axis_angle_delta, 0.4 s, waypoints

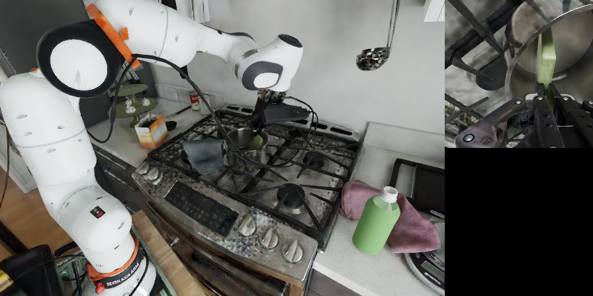R 576 -1 161, 1 37 -93, -91 38 14, 8. Camera 53 -485 583, 49 67 -56, 76 -64 -10

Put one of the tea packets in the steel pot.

position: -0.2 0.1 0.1; rotation: -0.72 0.19 -0.67 0.2; gripper: 0.8
